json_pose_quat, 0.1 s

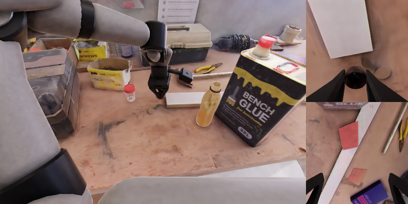R 472 -389 321, 9 20 -98, 86 49 18, 89. L 491 30 48, 1 -8 -100, -98 18 -2, 29. Base. Camera 64 59 439, 70 0 -71, 0 -100 0
{"right": {"position": [0.472, -0.389, 0.321], "rotation": [0.009, -0.495, -0.862, -0.108], "gripper": 0.089}, "left": {"position": [0.491, 0.030, 0.048], "rotation": [0.021, 0.638, -0.769, 0.033], "gripper": 0.029}, "base": [0.000, 0.000, 0.000]}

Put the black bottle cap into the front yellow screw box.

{"left": {"position": [0.489, 0.029, 0.048], "rotation": [0.025, 0.639, -0.768, 0.031], "gripper": 0.000}}
